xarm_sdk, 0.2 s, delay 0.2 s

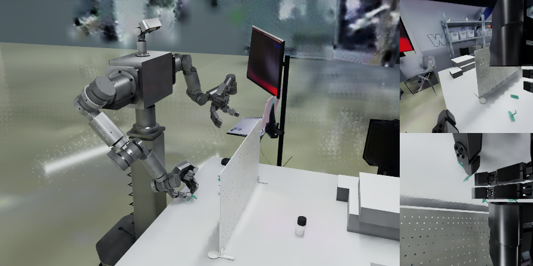R 261 -26 44, 77 -4 -63, -41 -80 -44, 13, tips -109 -56 138, -100 -69 134, -77 -85 133, -51 -80 42, -35 -101 42. L 338 444 340, 92 0 -39, 14 -94 32, 168, tips -105 4 160, -204 187 112, -182 211 113, -47 84 41, -29 104 40. Camera 898 -1679 1015, -32 88 -34, 94 34 0
right.set_servo_cartesian([261.0, -25.8, 44.1, -145.1, -39.4, -50.8])
right.set_gripper_position(70)
right.move_thumb(-109.0, -56.4, 137.7)
right.move_index(-100.5, -69.1, 133.6)
right.move_middle(-76.9, -84.8, 133.3)
right.move_ring(-50.9, -79.6, 42.5)
right.move_little(-34.5, -101.2, 42.0)
left.set_servo_cartesian([337.7, 444.3, 339.8, 140.5, -60.0, 43.8])
left.set_gripper_position(850)
left.move_thumb(-104.9, 4.0, 160.2)
left.move_index(-204.4, 186.7, 112.1)
left.move_middle(-182.0, 211.5, 112.5)
left.move_ring(-46.5, 83.5, 41.1)
left.move_little(-28.8, 103.8, 39.8)

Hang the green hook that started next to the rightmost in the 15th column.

right.set_servo_cartesian([261.7, -48.4, 44.8, -144.5, -31.1, -60.3])
right.set_gripper_position(60)
right.move_thumb(-109.6, -56.5, 137.6)
right.move_index(-100.3, -69.0, 133.5)
right.move_ring(-51.2, -79.8, 41.9)
right.move_little(-34.8, -101.3, 41.4)
left.move_thumb(-104.9, 4.3, 160.1)
left.move_index(-204.1, 186.5, 112.4)
left.move_middle(-181.7, 211.2, 112.9)
left.move_little(-29.0, 103.9, 39.2)
